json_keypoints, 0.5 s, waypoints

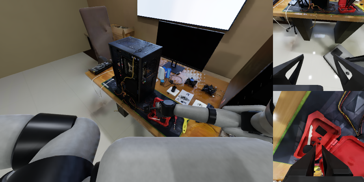R 414 -104 33, 14 -8 -99, 99 1 14, 17. L 200 397 87, 63 -48 -61, -61 -80 0, 89. Base. Camera 62 61 634, 70 0 -72, 0 -100 0
{"right": {"points": [397.3, -94.5, 151.6, 395.5, -103.9, 30.5, 432.4, -103.7, 35.7]}, "left": {"points": [124.7, 454.3, 160.7, 167.2, 353.3, 87.4, 233.4, 440.1, 87.5]}, "base": [0.0, 0.0, 0.000]}

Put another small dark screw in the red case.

{"right": {"points": [383.6, -179.3, 194.3, 376.8, -188.1, 73.0, 417.8, -181.3, 77.4]}, "left": {"points": [124.7, 454.3, 160.8, 166.9, 353.1, 87.4, 233.6, 440.5, 87.6]}, "base": [0.0, 0.0, 0.001]}
